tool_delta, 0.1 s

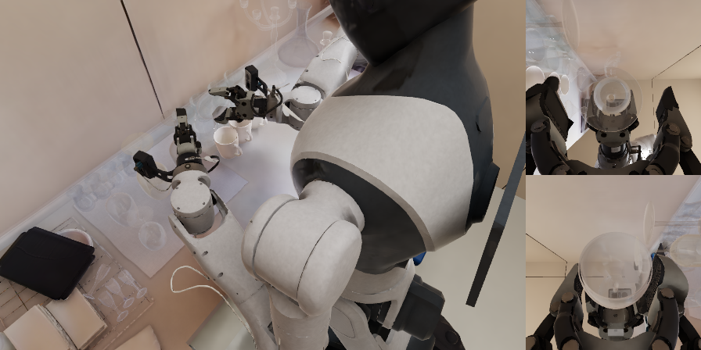R -134 526 648, -99 -1 12, -1 100 0, 69. L -195 523 552, -24 0 97, 0 -100 0, 94. Camera 815, 0 79 61, 100 0 0

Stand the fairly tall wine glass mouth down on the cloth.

R500500500500500500477 L500500500500500500459
